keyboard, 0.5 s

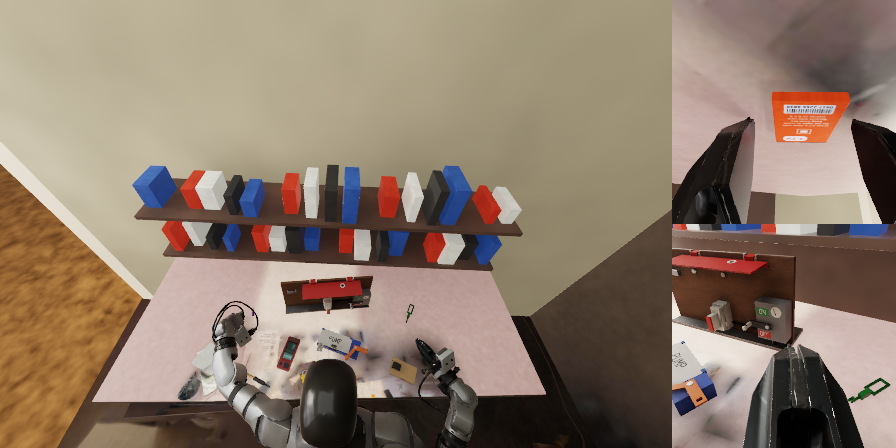R 291 838 294, -50 6 86, 87 1 50, 0. L -376 1008 423, -32 87 38, -76 1 -65, 53. Camera 1021, 2 72 70, 100 -3 0

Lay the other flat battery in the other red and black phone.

L> d1 x31
